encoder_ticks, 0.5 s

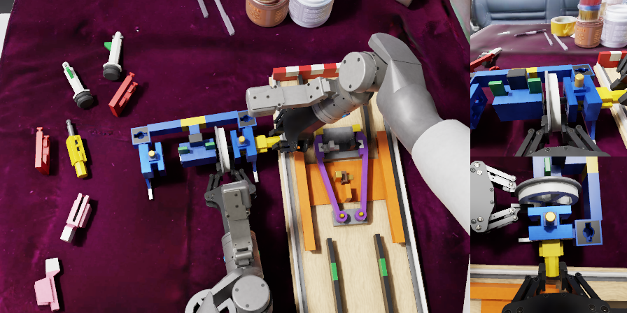R joints 83 14 -125 -41 56 -5 59, 509 -41 67, -11 49 -87, 98 22 -1, 18. L joints -3 4 53 -83 -18 -2 62, 457 48 51, 94 22 -26, 22 -97 0, 15. Camera 126 13 1113, 32 2 -95, 6 -100 0
2990,2203,627,1578,2686,1995,2719,18,2020,2091,2646,1104,1843,2021,2755,15

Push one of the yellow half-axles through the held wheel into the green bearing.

2990,2200,628,1574,2686,1999,2714,0,2019,2092,2646,1104,1843,2021,2753,27
